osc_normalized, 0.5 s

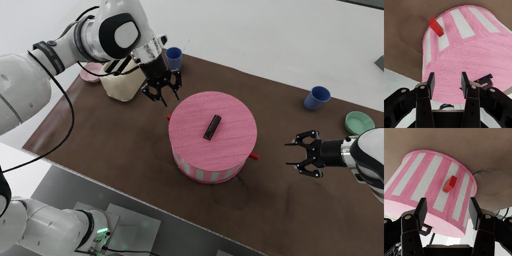R 473 -220 196, 3 61 -79, -89 -34 -30, 59. L 497 213 251, -17 -40 -90, 75 -65 15, 44. Camera 151 -4 859, 40 16 -90, 36 -93 -1

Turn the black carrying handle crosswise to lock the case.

[0.024, -0.195, 0.243, -0.219, -0.290, 0.422, -0.99, -0.042, -0.359, 0.093, 0.143, -0.178, -0.513, -0.01]
